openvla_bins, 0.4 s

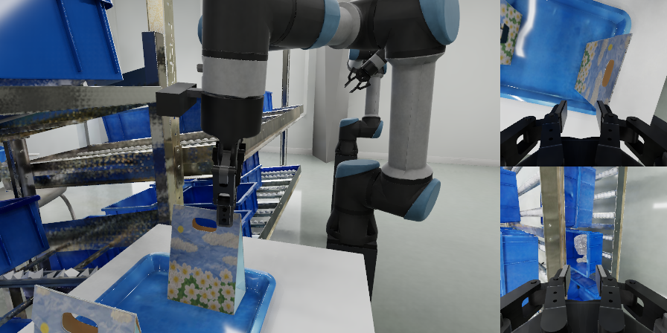R 532 -422 1596, -66 65 38, 69 72 -2, 32. L -32 54 415, -7 92 38, 4 -38 92, 36. Camera 346, 0 -96 -26

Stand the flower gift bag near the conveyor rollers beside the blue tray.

128 128 128 128 128 128 94 104 116 156 110 171 129 126
